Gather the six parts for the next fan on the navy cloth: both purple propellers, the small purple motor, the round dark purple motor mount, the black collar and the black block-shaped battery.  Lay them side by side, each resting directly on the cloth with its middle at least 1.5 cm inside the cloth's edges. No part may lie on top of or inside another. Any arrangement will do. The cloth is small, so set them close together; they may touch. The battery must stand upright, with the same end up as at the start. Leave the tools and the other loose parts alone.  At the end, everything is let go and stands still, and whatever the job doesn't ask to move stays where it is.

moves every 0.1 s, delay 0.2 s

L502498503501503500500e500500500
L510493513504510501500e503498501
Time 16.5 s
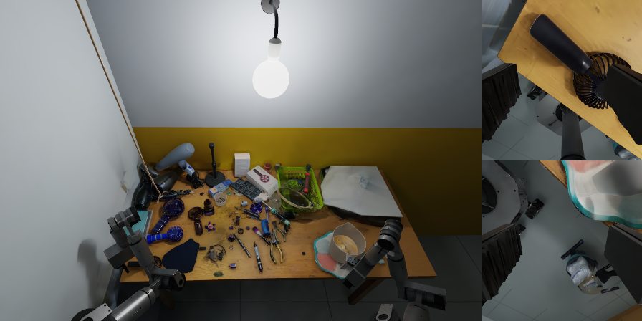C546 R617759339499600501576500565072e655740321 L394771355499600497574503567072e429751333

L519488524506519502500e505496501
L529483531508528503500e506495502
L539478534509534504500e507493502
L548476533509538505500e508492502
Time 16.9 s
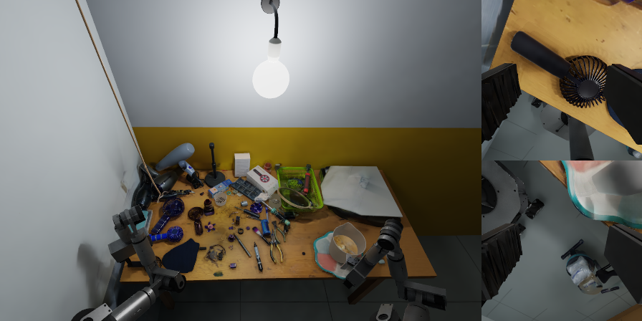C546 R617759339499600501576500565072e655740321 L401767364497600505588500547072e430750333

L555476527508541506500e510492502
L559478519506542506500e510491501
L559481511505539507500e510492501
L555485503503535508500e510493500
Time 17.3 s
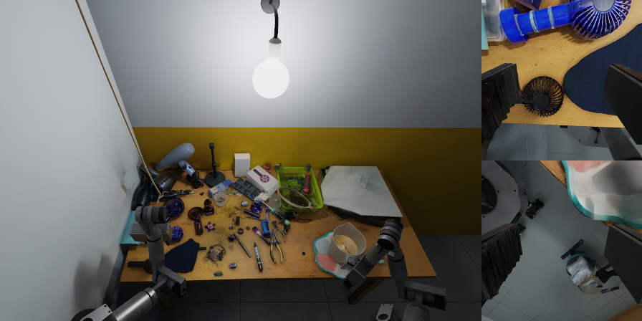C546 R617759339499600501576500565072e655740321 L423758376497598518599505490072e433748334

L546490497502530507500e509493500
L534493495501523506500e507495500
L520496496500514504500e504496500
L508498499500505501500e502498500
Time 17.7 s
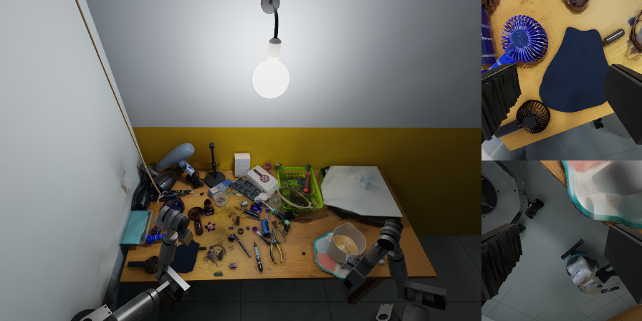C546 R617759339499600501576500565072e655740321 L442754376497597522585515449072e436745334

L503498500
L502498499
L501499499
hold
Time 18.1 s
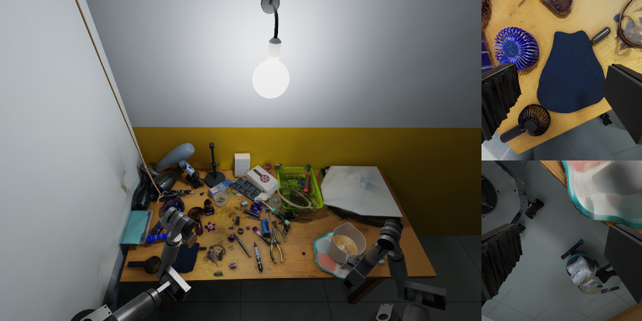C546 R617759339499600501576500565072e655740321 L444753375497597522582515445072e436745334

L502499500
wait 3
L502499502500502501500e500499501
L508498507500505502500e501496502
L517498513500509502500e503493504
L525498517500513503500e505489505
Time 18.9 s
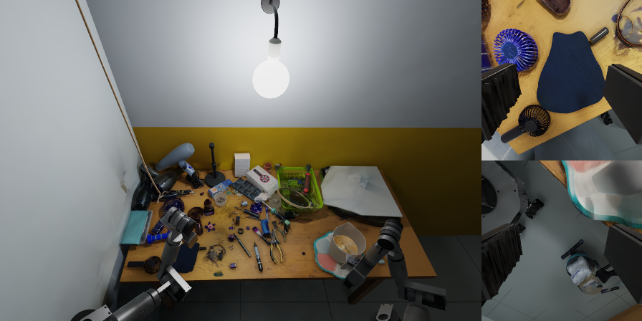C546 R617759339499600501576500565072e655740321 L446753376496597522580516442072e437743335

L532499520499516504500e506485507
L537501521498518504500e507482509
L540503520497519504500e508480509
L542505518496519504500e509477509
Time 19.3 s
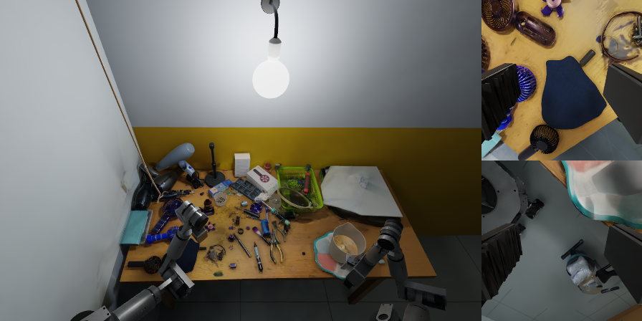C546 R617759339499600501576500565072e655740321 L460753384497598522563519425072e439738337

L543507516495519503500e509476509
L541510513494518501500e508475508
L537512509494516500500e508476507
L533513506493514500500e508476506
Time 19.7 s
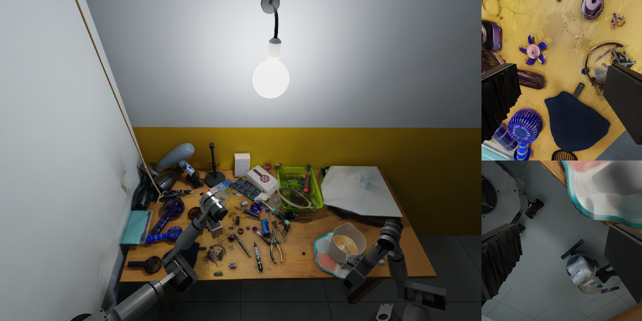C546 R617759339499600501576500565072e655740321 L478757391499599515539514409072e443729341

L528513504493511499500e508476505
L523511503494508499500e506479504
L519510501495507498500e505482503
L514507501496505498500e504486502
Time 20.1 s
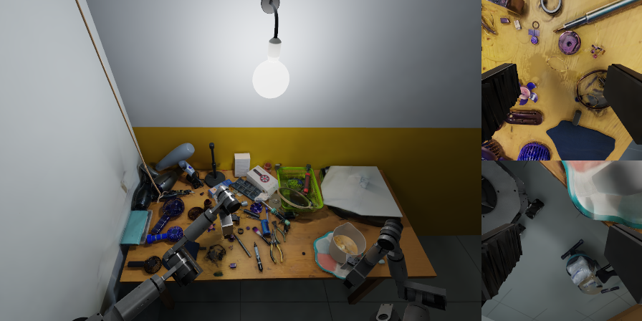C546 R617759339499600501576500565072e655740321 L491763393503600505522504403072e446720343

L509505501497503499500e503489501
L505502501e502493501
L502501500e500499500
hold
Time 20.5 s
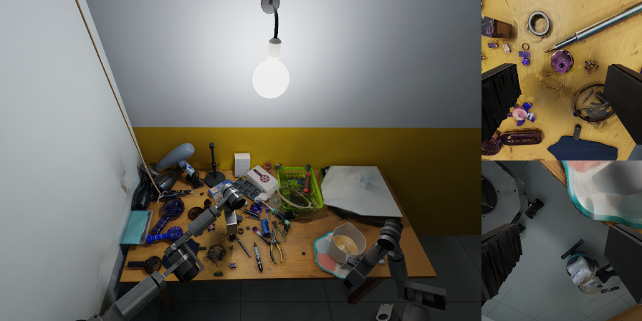C546 R617759339499600501576500565072e655740321 L495765393505600501517500401072e447715343

hold
hold
hold
L500505500500500500466
L500511500500500500466
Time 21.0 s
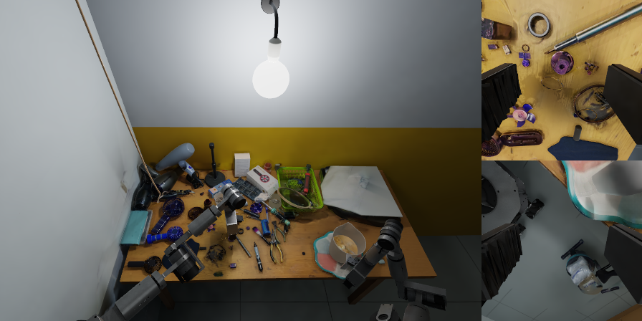C546 R617759339499600501576500565072e655740321 L495765393505600501517500401072e447715343

L499513499500500500489
L499513499
L500508499
L500507499e494502503
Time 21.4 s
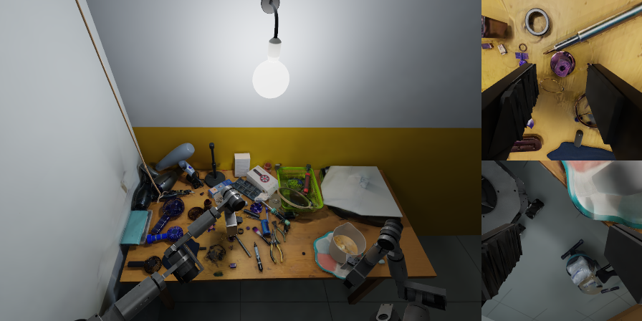C546 R617759339499600501576500565072e655740321 L495770393505600501518500402040e446717343

L500509499e493502503
L498509501
L499508500
L500507500
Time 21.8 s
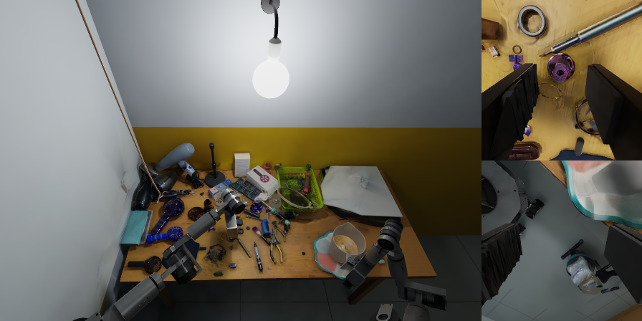C546 R617759339499600501576500565072e655740321 L495773393505600501517500401040e445718343

L500508500
L500505500
L500505499e494499503
L500505500e493499503
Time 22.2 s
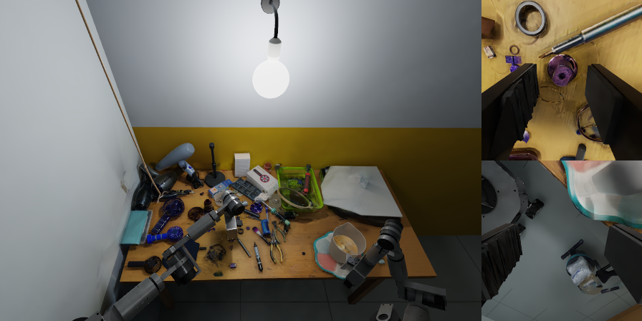C546 R617759339499600501576500565072e655740321 L495775393505600501518500402040e444719343

L498506501
L499505500
L499505500
L500503500
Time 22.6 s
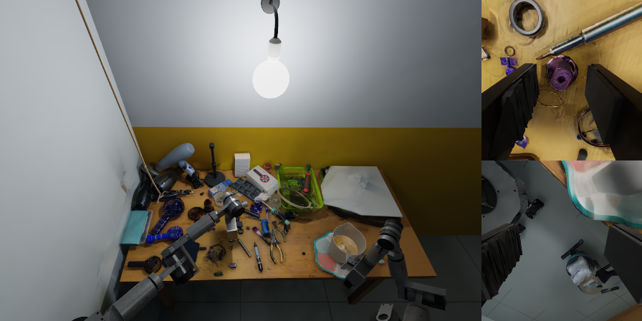C546 R617759339499600501576500565072e655740321 L495778393505600501517500401040e443720344

L500502499
L500503500e495497503
L500504500e494496504
L498503501
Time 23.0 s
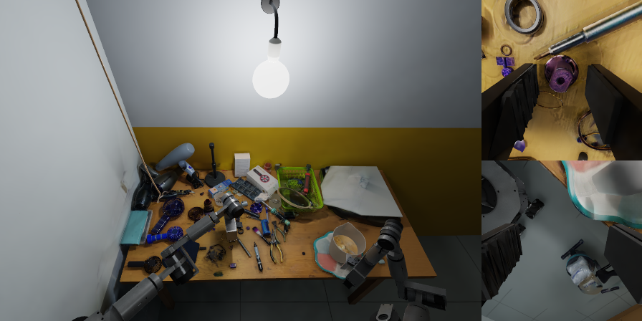C546 R617759339499600501576500565072e655740321 L496779392505600500517500401040e442720344

L499503500
L500502500
L500502500
L500502500
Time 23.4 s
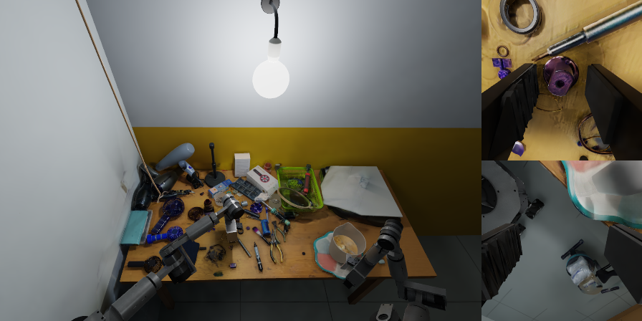C546 R617759339499600501576500565072e655740321 L495780393505600501517500401040e441720345

L500503500
L500503500
L500502500e495496503
L500502500e494495504
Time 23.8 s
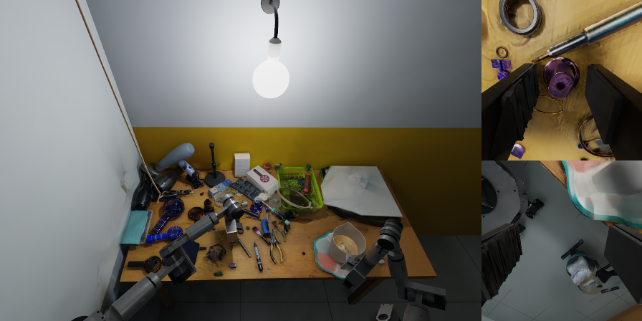C546 R617759339499600501576500565072e655740321 L495781393505600501517500401040e441720345

L498502501
L500502500
hold
hold
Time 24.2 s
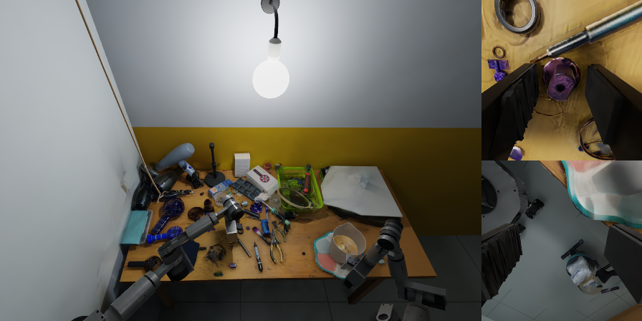C546 R617759339499600501576500565072e655740321 L495782393505600501517500401040e440719345

hold
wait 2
L500501500500500500472
L499500500500500500472
L500500500500500500491
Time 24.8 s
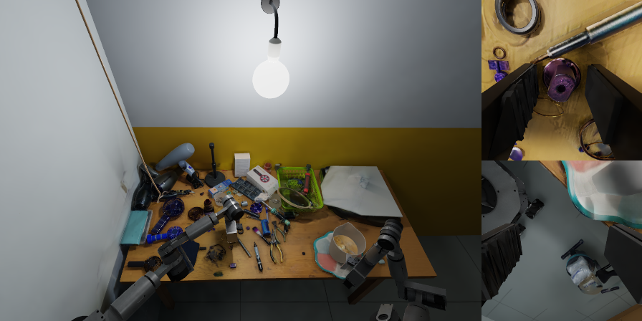C546 R617759339499600501576500565072e655740321 L495782393505600501517500401022e440719345

L501500500500500500493
L500496500500500500493
L499492500500500500493
L500488500e496489505
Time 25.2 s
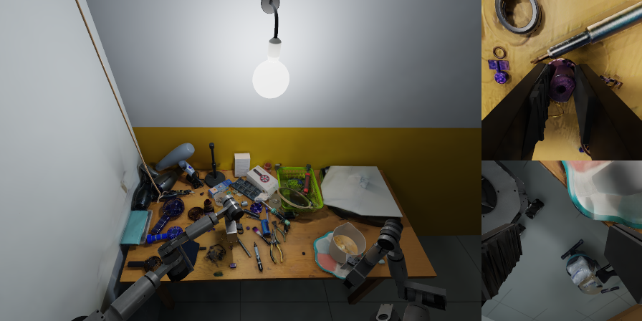C546 R617759339499600501576500565072e655740321 L495782393505600501517500401019e440718346

L500486501e496487505
L498485502
L497486499
L496487497
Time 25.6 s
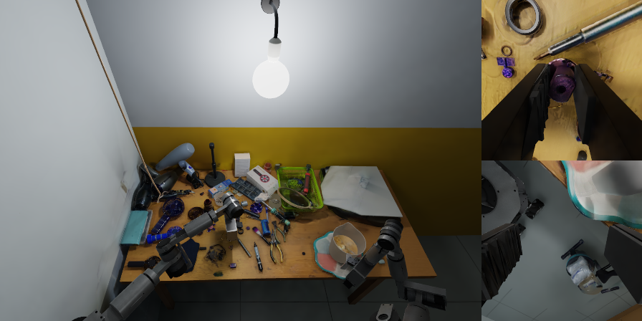C546 R617759339499600501576500565072e655740321 L495776393504600501517500401019e439715347

L496490497
L498495499
hold
hold
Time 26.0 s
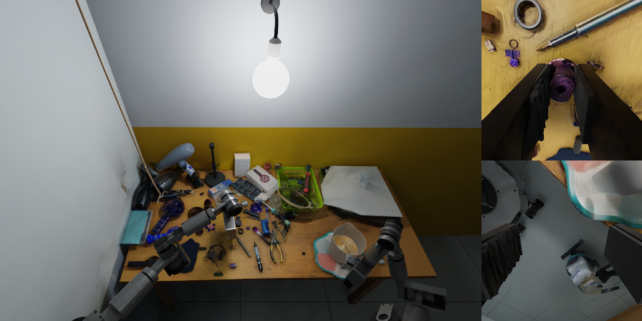C546 R617759339499600501576500565072e655740321 L494772392505600501517500401019e437714348

hold
L499500499499501500490e498502501
L497501495499504499490e494505501
L494502490498509499504e487510503
L489504485497513499500e483514503
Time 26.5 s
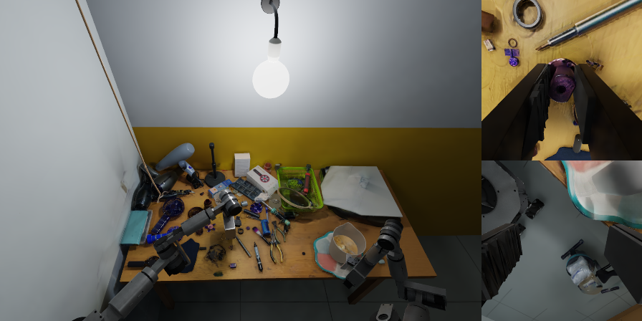C546 R617759339499600501576500565072e655740321 L493772391505600500515500401019e435716348

L485504481497516498490e479518502
L480504479497518498490e475522502
L475503477498520498504e472523500
L471502475499522498500e469524499
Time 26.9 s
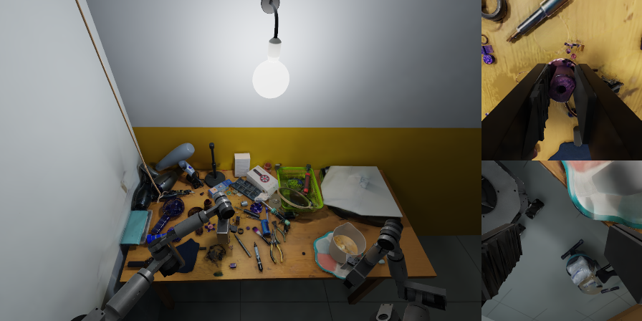C546 R617759339499600501576500565072e655740321 L487773383507600495491495400019e427722349

L466502475499522498490e467524497
L463502475500522498490e467523495
L460501476501522499504e467522493
L459501477502521500500e468520492
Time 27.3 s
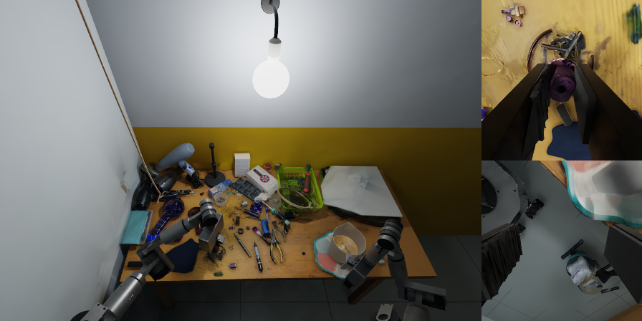C546 R617759339499600501576500565072e655740321 L473774373507599492459496409019e414731348

L460500478502520500490e469519490
L462500480502518500490e471516490
L466500483503515500504e474514490
L471500485503512501500e479511491
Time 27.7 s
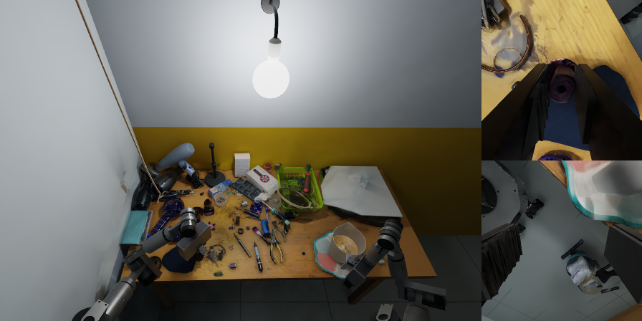C546 R617759339499600501576500565072e655740321 L457773363505600493433498426019e402739345

L479501489502509501490e485508493
L488500494501505500490e491504496
L495500498500502500504e496502498
hold
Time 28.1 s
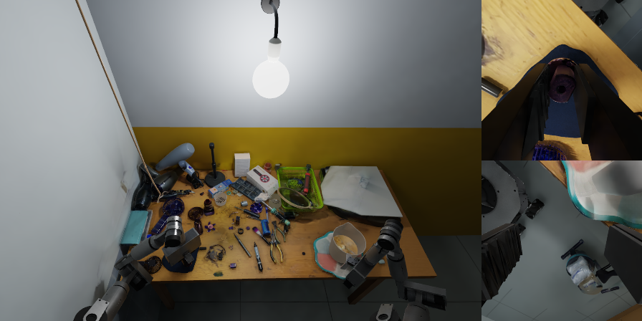C546 R617759339499600501576500565072e655740321 L447773359503600496424500435019e395742342

L500500500500500500490
hold
L500500500500500500504
L499504500
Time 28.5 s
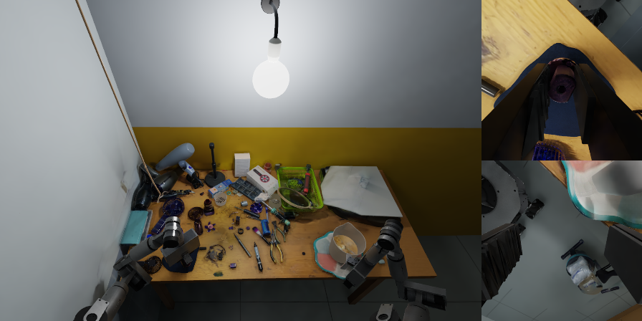C546 R617759339499600501576500565072e655740321 L447773359503600496423500436019e395743342

L499508499500500500490
L499511499
L499511499500500500504
L499511499
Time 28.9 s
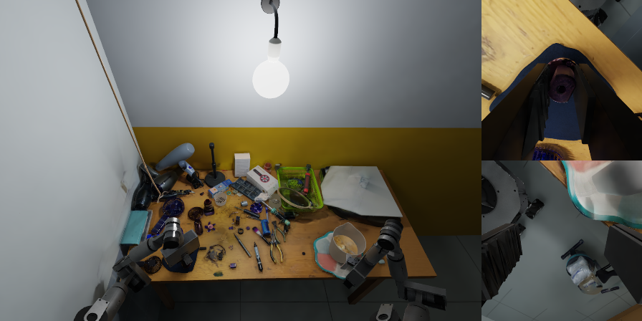C546 R617759339499600501576500565072e655740321 L447776358504600496423500436019e394744341

L500510500500500500490
L500508500
L499506500500500500504
L499503500500500500514
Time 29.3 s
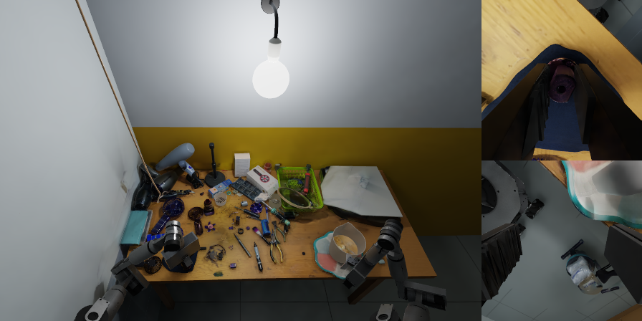C546 R617759339499600501576500565072e655740321 L447780358504600496423501436019e392746339

L500501500500500500511
hold
hold
L500495499
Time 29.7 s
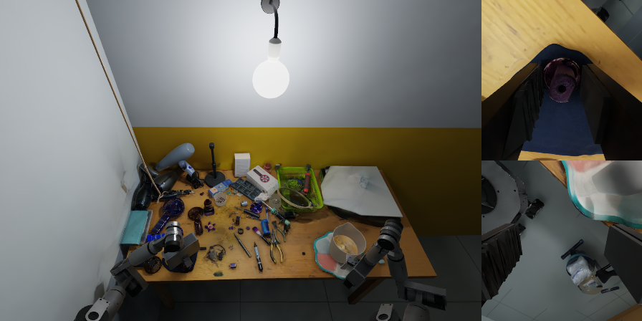C546 R617759339499600501576500565072e655740321 L447781358504600496423501436031e392746339

L500491499
L501488500
L500486501
L500485501
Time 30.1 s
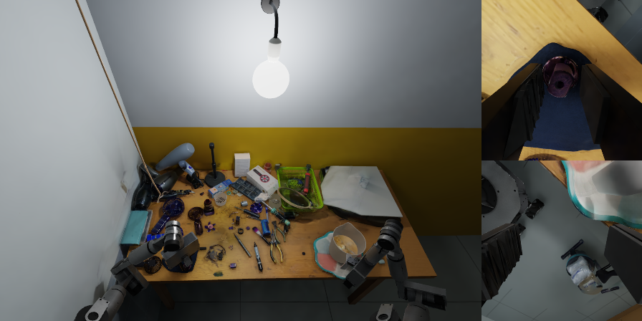C546 R617759339499600501576500565072e655740321 L446778358503600496423500436031e393745340

L501491501
L502492503500500500540
L502489505500500500540
L503489506500500500518
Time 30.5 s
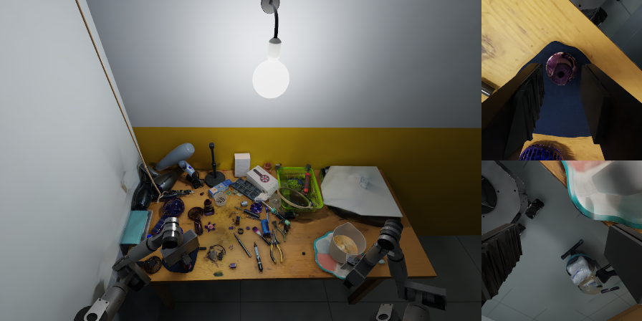C546 R617759339499600501576500565072e655740321 L446773359503600496423500436054e394743342

L502494503
L501498501
hold
hold
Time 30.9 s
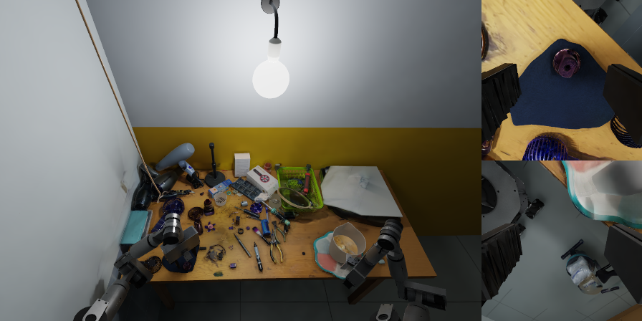C546 R617759339499600501576500565072e655740321 L447770360503600496423500436071e396741344

L502500501500498500500e501500500
L506501505499494500500e504498502
L511502511498489500500e508495504
L516502517498484500500e511492506
L520502522497480500500e515490507
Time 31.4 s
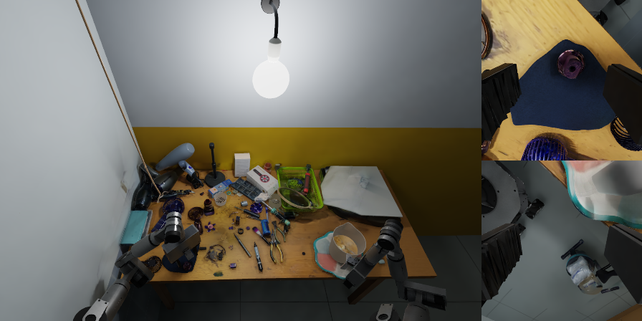C546 R617759339499600501576500565072e655740321 L450771362504600495429499429071e398739345

L523503526497476500500e518487508
L524504529497473501500e520485509
L523505531498471502500e522483509
L521505533498469503500e523482508
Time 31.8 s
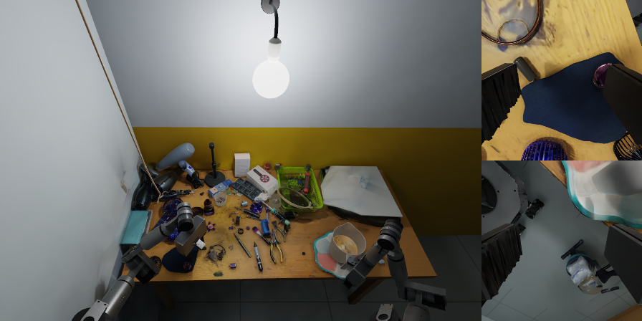C546 R617759339499600501576500565072e655740321 L459773373506599492459495409071e405734348

L518505535499469503500e524481507
L515504536500468503500e523480506
L511504535500468503500e522479505
L507503533501470504500e522479504
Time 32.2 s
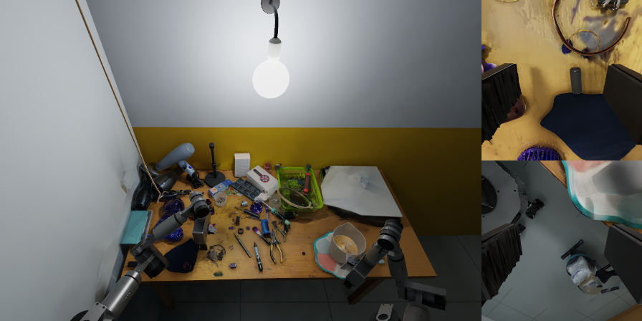C546 R617759339499600501576500565072e655740321 L467775388506600493506492400071e414727350

L504502531502472504500e521481503
L501501528503475503500e518483502
L498500523502478503500e515485501
L497500519502482503500e513487500
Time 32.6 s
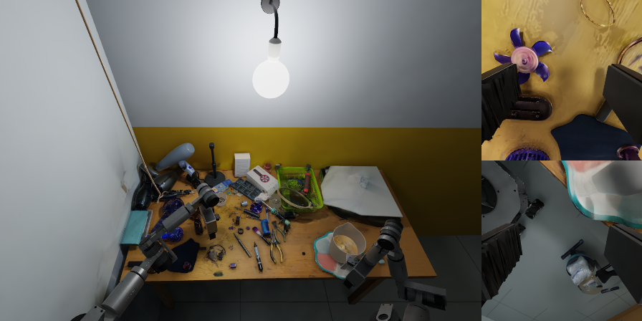C546 R617759339499600501576500565072e655740321 L469777401503600497547496412071e422719352

L497499514502487502500e509491500
L498499507501493501500e504495500
L500500502e501498500
hold
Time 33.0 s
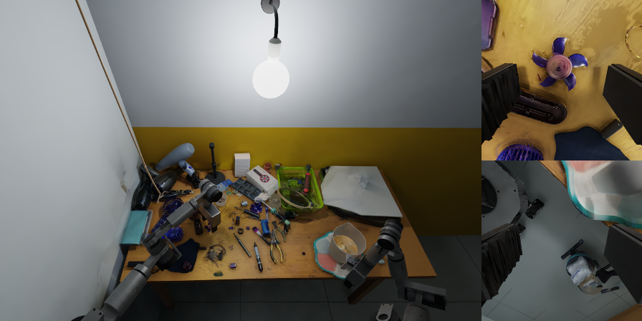C546 R617759339499600501576500565072e655740321 L468777407500600500564500423071e426715352

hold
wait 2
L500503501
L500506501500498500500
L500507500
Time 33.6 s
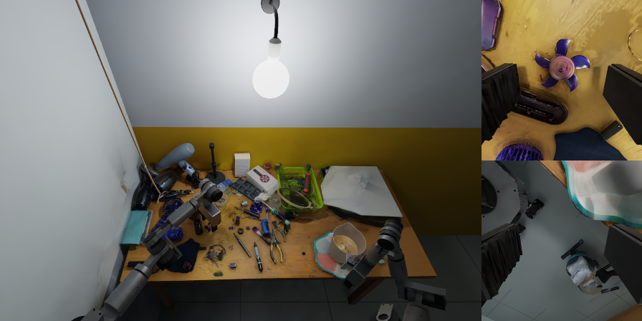C546 R617759339499600501576500565072e655740321 L468777407500600500564500423072e427715352

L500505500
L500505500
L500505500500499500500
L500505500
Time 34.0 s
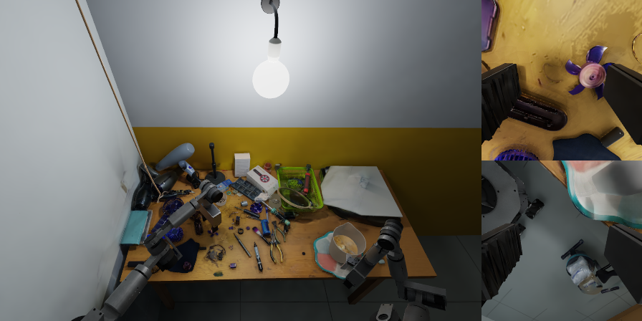C546 R617759339499600501576500565072e655740321 L468779408500600500566500424072e427716352

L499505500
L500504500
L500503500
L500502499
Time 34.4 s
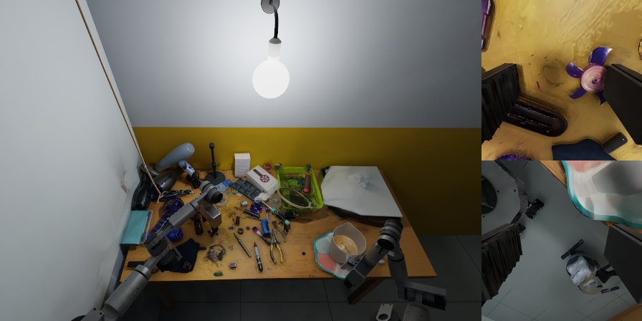C546 R617759339499600501576500565072e655740321 L468781408500600500566499425072e427717351

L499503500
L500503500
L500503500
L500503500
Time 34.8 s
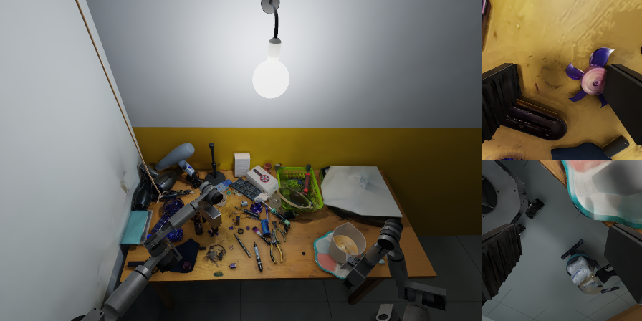C546 R617759339499600501576500565072e655740321 L468782408500600500566500425072e427717351

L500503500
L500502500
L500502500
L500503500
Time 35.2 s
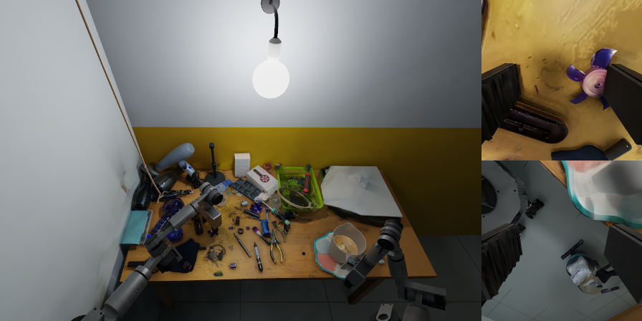C546 R617759339499600501576500565072e655740321 L468783408500600500566500425072e427717351

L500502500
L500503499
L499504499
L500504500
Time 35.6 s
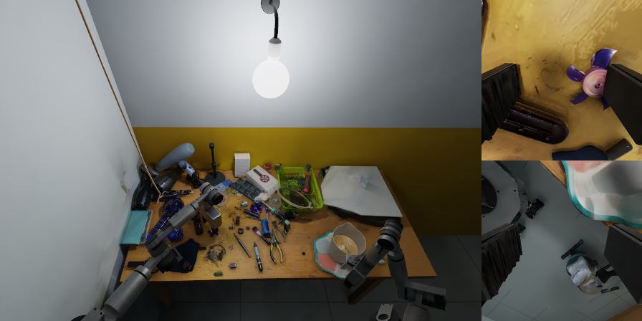C546 R617759339499600501576500565072e655740321 L468783408500600500565500424072e427717351

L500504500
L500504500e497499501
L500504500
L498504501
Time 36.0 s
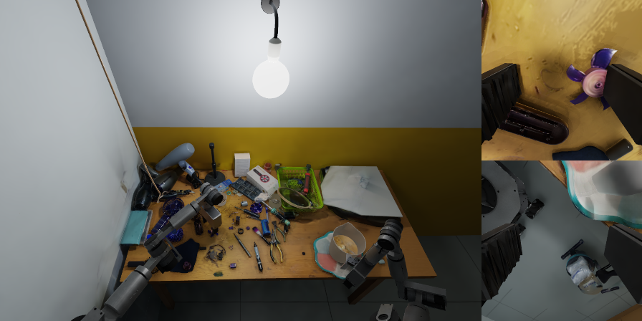C546 R617759339499600501576500565072e655740321 L468783408500600500565500424072e427717351

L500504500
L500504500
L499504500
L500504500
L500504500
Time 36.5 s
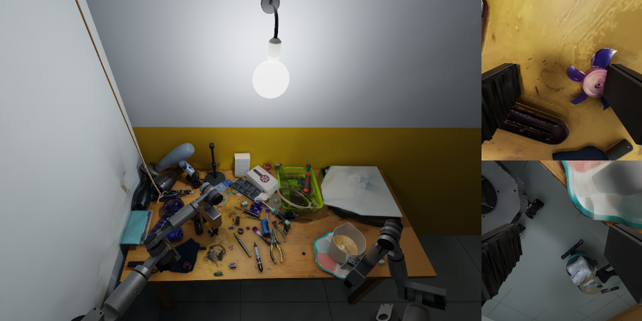C546 R617759339499600501576500565072e655740321 L468783408500600500565500424072e426717351

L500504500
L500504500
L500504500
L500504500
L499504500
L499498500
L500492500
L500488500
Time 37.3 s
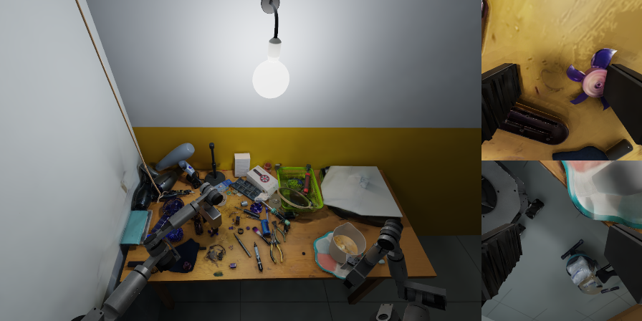C546 R617759339499600501576500565072e655740321 L468783408500600500565500424072e426716351

L500486500
L500486500
L500486500
L501485500
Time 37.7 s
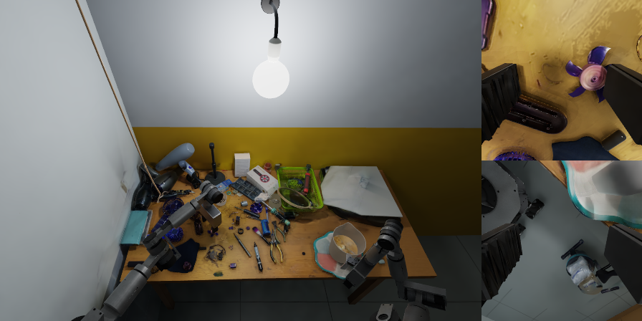C546 R617759339499600501576500565072e655740321 L468779407500600500566500425072e427714352

L501486501
L501487499
L502487497
L503486497
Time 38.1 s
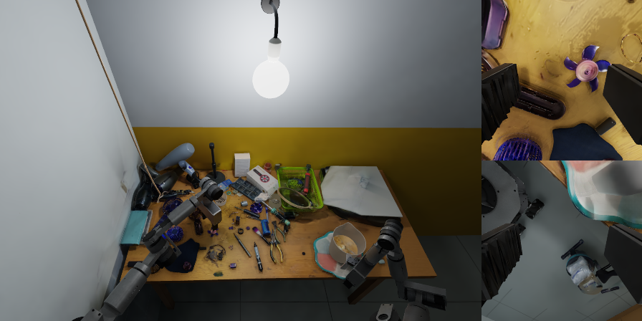C546 R617759339499600501576500565072e655740321 L468773407500600500566500425072e427712352

L503486497
L502491498
L501496499
hold
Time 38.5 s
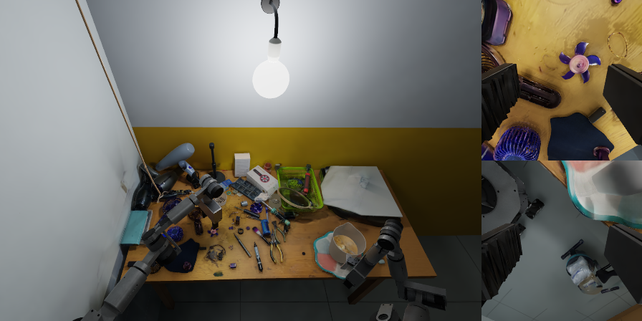C546 R617759339499600501576500565072e655740321 L469768406500600500566500425072e427710353

hold
hold
L503509497500503500500e499507499
L510526489500509500500e498520496
L511530486500511500500e498523496
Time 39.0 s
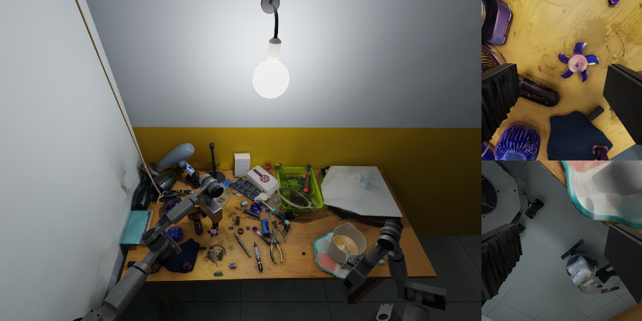C546 R617759339499600501576500565072e655740321 L470768405500600500565500424072e426711353

L505517492500506500500e498512497
L501504498
hold
hold
